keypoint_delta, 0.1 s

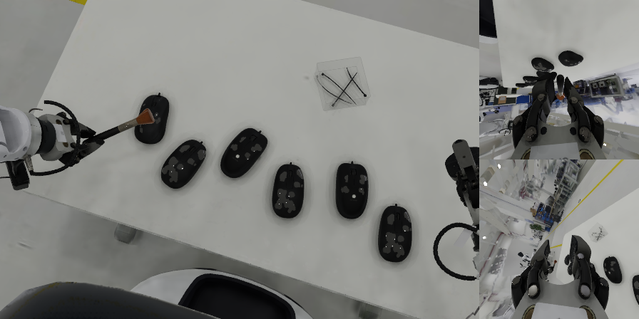R 322 791 285, -21 2 98, 45 89 8, 39. L -272 992 375, 46 85 26, -36 -8 93, 13. Camera 1121, 0 95 32, 100 0 0

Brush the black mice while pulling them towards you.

R491507499480514493482502495 L518486499522496480503497501
